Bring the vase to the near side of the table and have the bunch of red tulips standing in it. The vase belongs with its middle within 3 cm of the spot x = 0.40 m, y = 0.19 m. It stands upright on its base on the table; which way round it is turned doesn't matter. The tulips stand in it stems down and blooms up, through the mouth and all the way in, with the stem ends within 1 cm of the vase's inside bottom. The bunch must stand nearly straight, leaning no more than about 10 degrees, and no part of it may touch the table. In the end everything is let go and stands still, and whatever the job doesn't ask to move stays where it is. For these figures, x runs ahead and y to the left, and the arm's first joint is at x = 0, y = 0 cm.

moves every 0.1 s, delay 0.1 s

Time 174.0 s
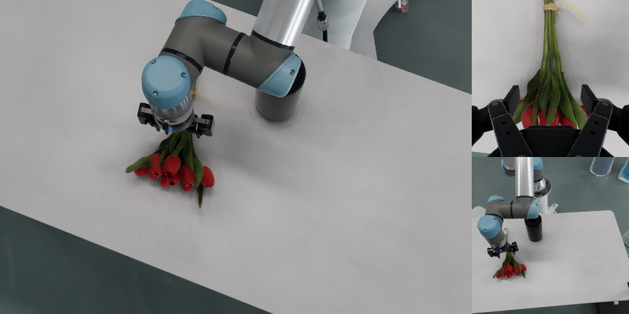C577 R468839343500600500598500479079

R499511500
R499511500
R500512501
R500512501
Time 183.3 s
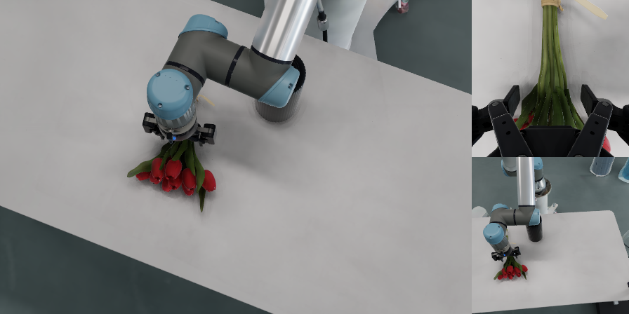C577 R469852342500600500598500480079

R500512500
R500511501
R500507501
R500504501
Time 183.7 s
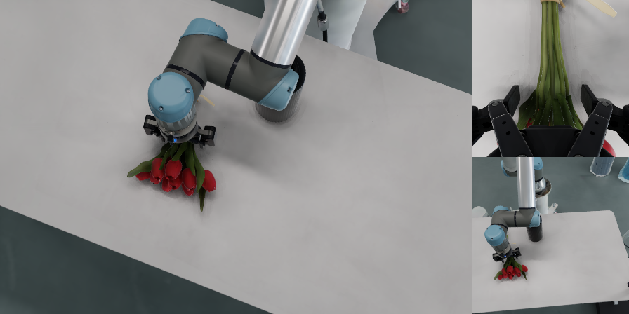C577 R469855342500600500598500480079

hold
hold
hold
hold
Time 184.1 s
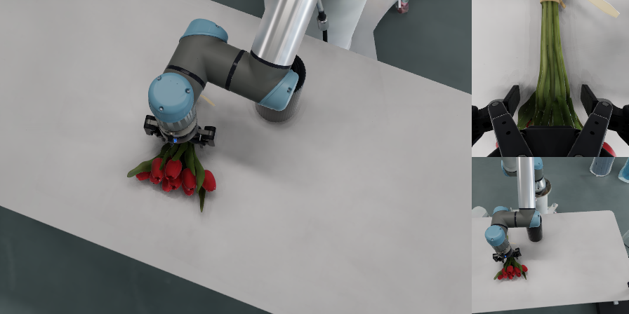C577 R469855342500600500598500480079

hold
R500500500501500500460
R501500499501500500460
R501499499501500500460
R501499499500500501460
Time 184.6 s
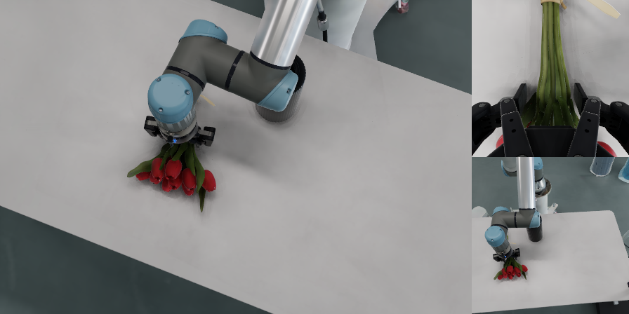C577 R469856342500600501598500479055

R501499499500500500460
R500499499500500500460
R500499500500500500460
R500500500500500500460
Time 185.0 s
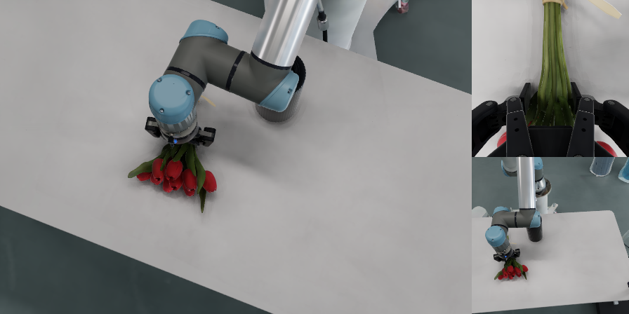C577 R469855342500600501598500479053

hold
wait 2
R500498500
R500497500
R500494500
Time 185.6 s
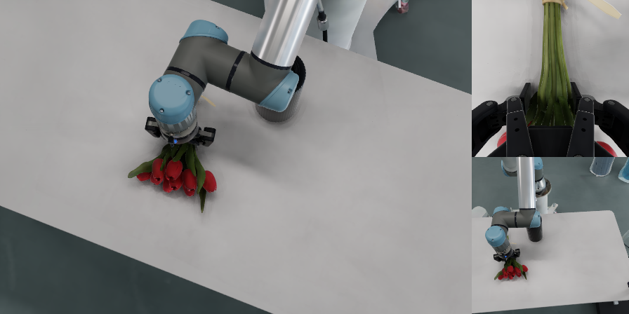C577 R469855342500600501598500479053

R500492499
R500490499
R500489499
R500486499
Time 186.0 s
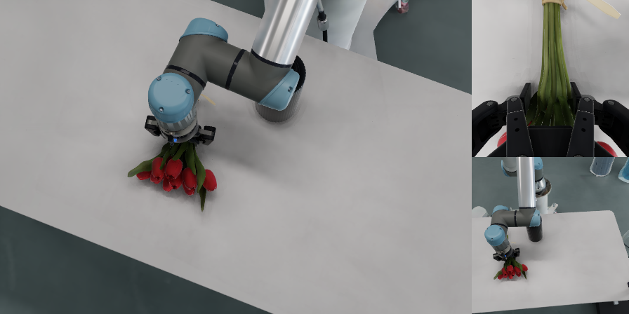C577 R469853342500600501598500479052

R500485499
R500489499
R500495498
R500498498
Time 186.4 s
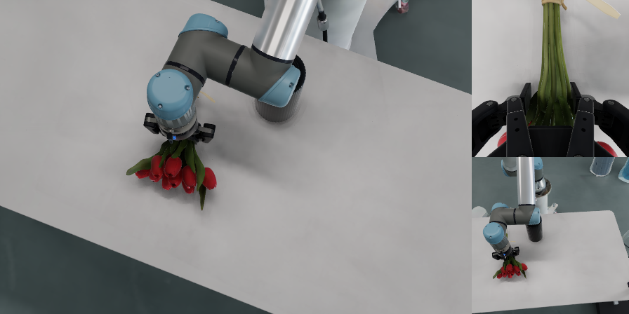C577 R469849342500600501598500479052

R500499499
R500499499
hold
R500487499
R500475500
R500453500500501500490
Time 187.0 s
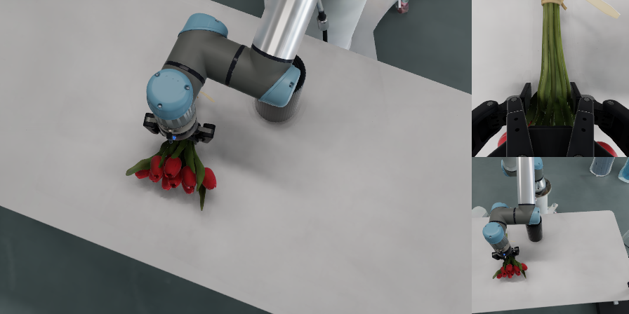C577 R469847342500600501598500479052

R500441500500502500490
R500430499499509500490
R500429499499514500490
R500430500500522500490
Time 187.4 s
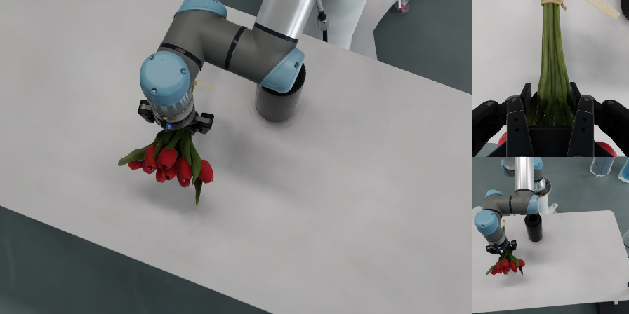C577 R469826342500600501596500473052

R500433501500526500490
R503438502500532500490
R506440503500534501490
R511444506499536501490
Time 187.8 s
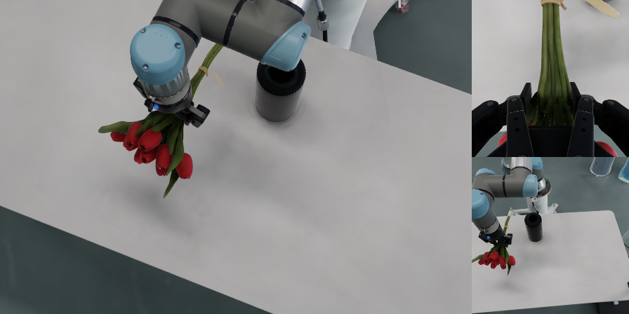C577 R471800343501600501578500438052

R513447507498537503490
R517452510495538507490
R519453510494538510490
R522457513493537515490
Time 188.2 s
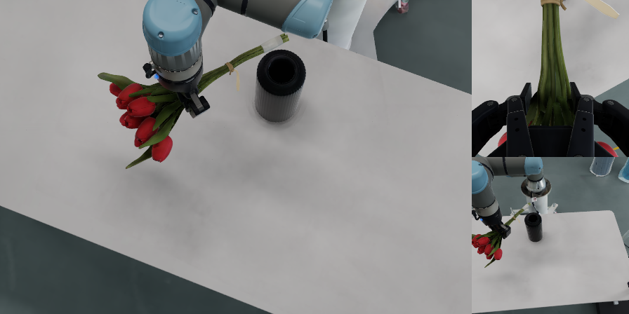C577 R475783345495600498547501412052

R522459513494537519490
R525463515496535524490
R526463516498533527490
R528466518501528530490
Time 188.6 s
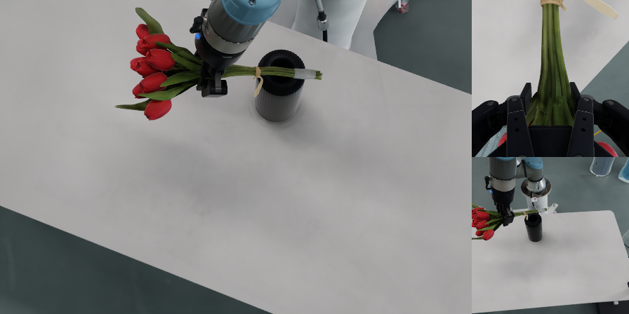C577 R485767350465594501497501400052

R529467519503526532490
R532469519506519535490
R533468519508514538490
R534472519511506540490
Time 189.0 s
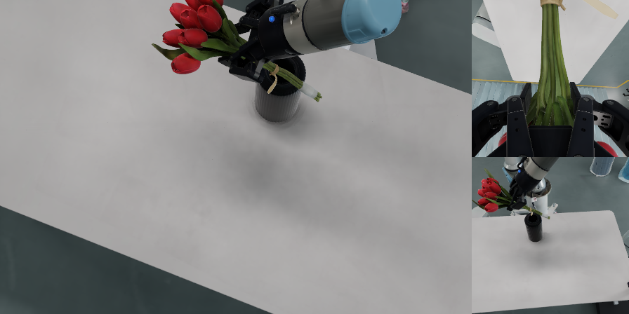C577 R495757357436574519472500404052

R535474519511502541490
R533481517511499537490
R530485516511500534490
R521492511508500525490
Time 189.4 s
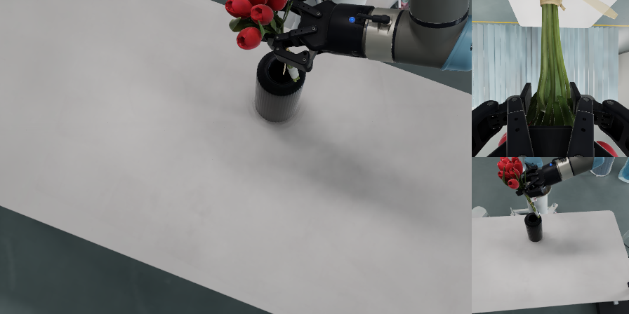C577 R507748364410532530469500405052

R515496508506500519490
R507500503503500508490
R503501502501500504490
hold
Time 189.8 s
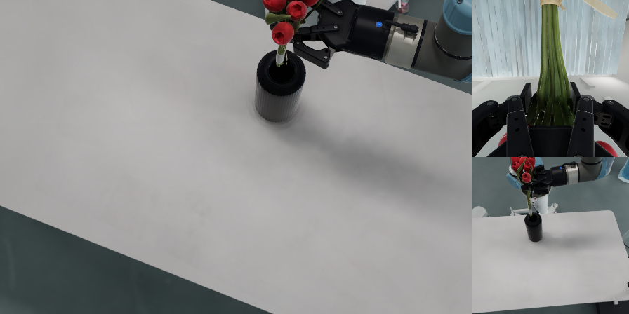C577 R512746366405510531469500405052

hold
hold
hold
R502508499
R504517497499500500490
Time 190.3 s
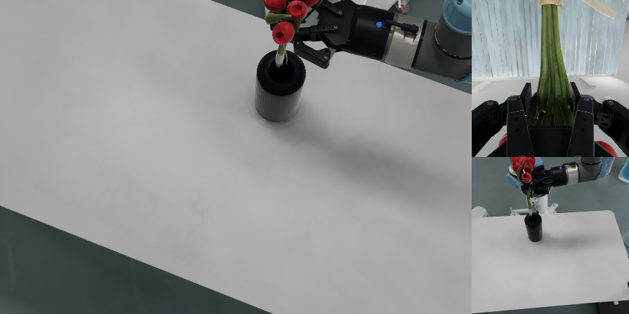C577 R512747366405510531469499405052

R504528497
R502531499
R501537500
R501540500
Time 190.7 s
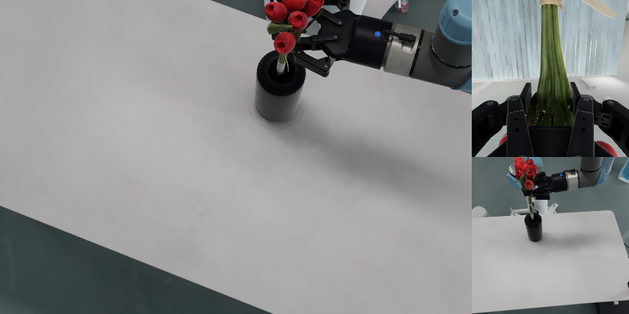C577 R513756366405510531469498405052

R500548500
R500552500
R500556500
R500556500
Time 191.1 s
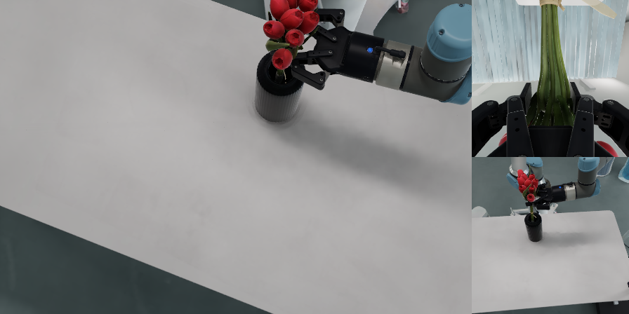C577 R513773366405510531469498405052

R500552500
R500548500
R500537500
R500529500
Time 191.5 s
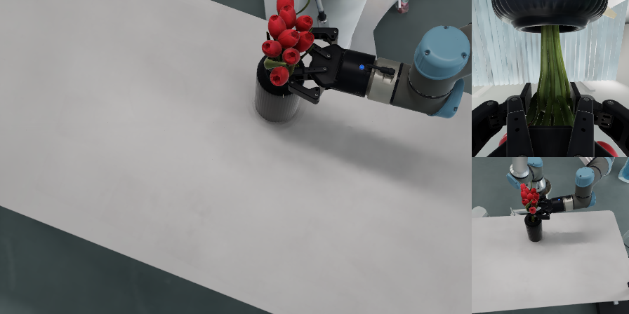C577 R513791366405510531469498405052

R500522500
R500521500
R500513501
R500506500
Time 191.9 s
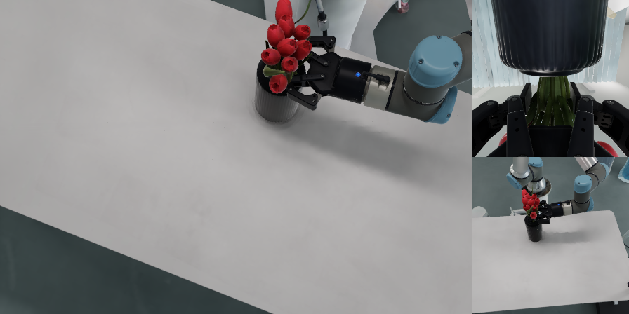C577 R513799366405510531469498405052

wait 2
R500502500
R500503500
R500503500
R500503501
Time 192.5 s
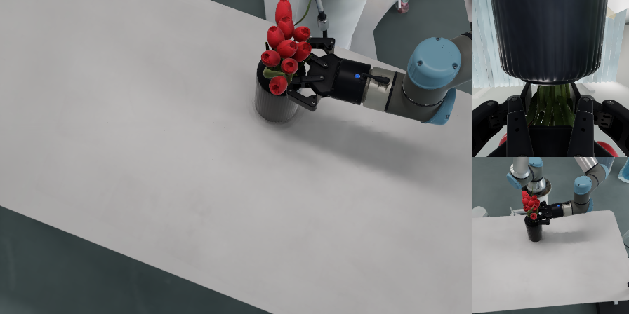C577 R513801366405510531469498405051

R500503501
R500503500
R500503500
R500500500
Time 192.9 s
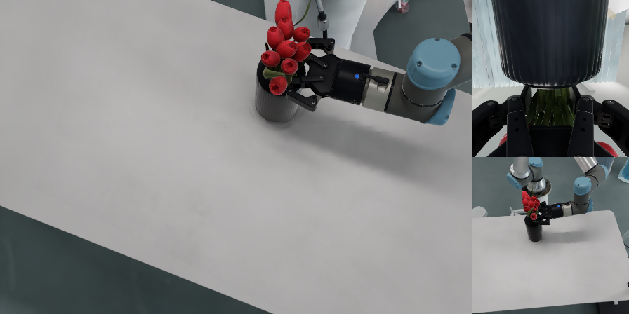C577 R513801366405510531469498405051

R500500500
R500499500500500500460
R500499500500500500460
R500499500500500500539
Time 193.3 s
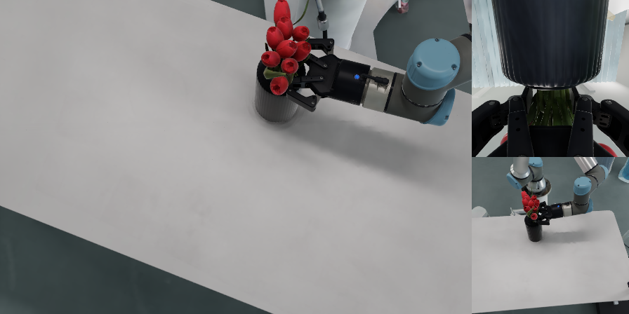C577 R513801366405510531469498405049

R500499499500500500539
R501499499500500500539
R501499500500500500532
R515499496500500500519
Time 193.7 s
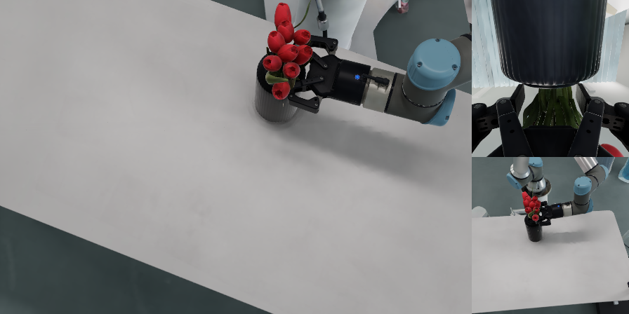C577 R513801365405510531469498405075

R529499491500500500506
R548498485
R555498483
R550498485
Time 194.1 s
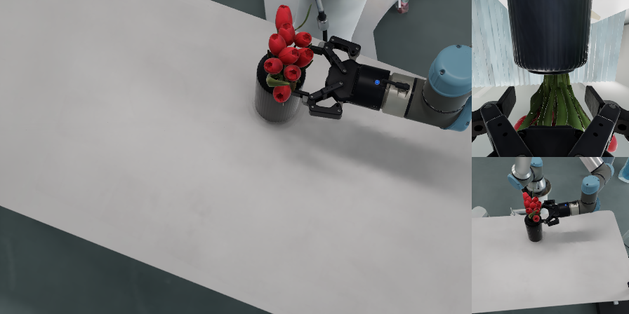C577 R525801362405510531469498405088

R539498488
R519499494
R509500497
hold
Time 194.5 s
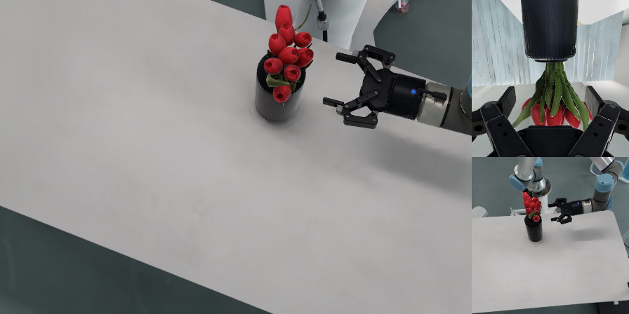C577 R537800358405510531469498405088

hold
hold
hold
hold
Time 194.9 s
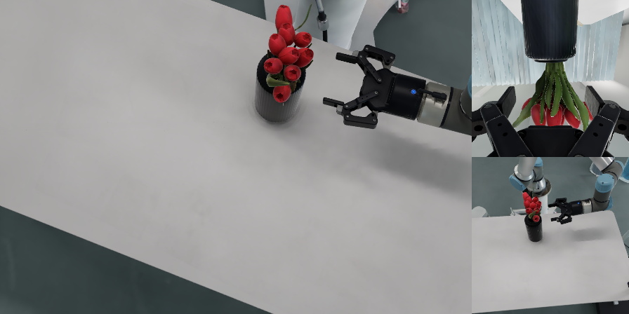C577 R537800358405510531469498405088

hold
hold
hold
hold
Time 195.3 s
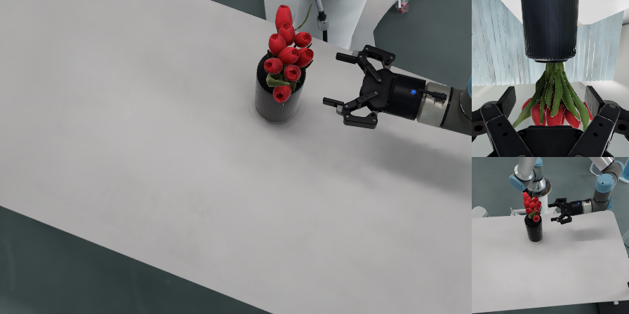C577 R537800358405510531469498405088

hold
hold
hold
hold
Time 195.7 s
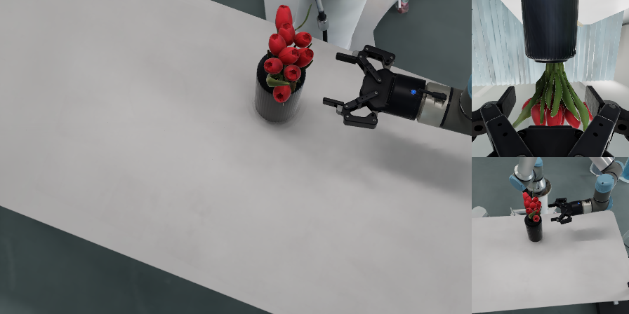C577 R537800358405510531469498405088

done
